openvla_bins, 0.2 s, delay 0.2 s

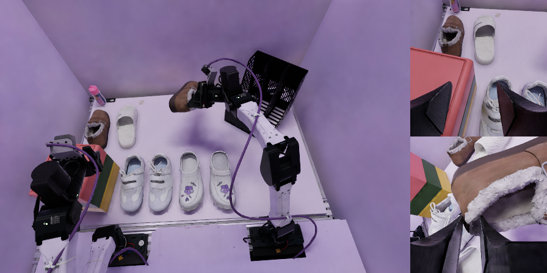R -58 -136 858, -90 -12 43, 44 -27 86, 20. L -384 57 700, -17 -68 72, 98 -16 8, 57. Camera 924, -3 -53 -85

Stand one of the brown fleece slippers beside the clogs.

153 125 95 105 137 162 0 128 128 128 128 128 128 172
